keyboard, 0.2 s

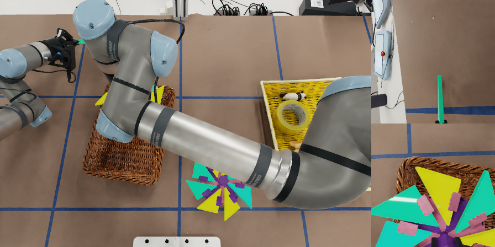R -162 653 337, 0 100 0, -4 0 -100, 27. L -427 771 630, 24 61 75, -19 79 -58, 5. Camera 812, 1 94 35, 100 -1 0

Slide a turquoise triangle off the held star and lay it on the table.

R> x27 L> x4
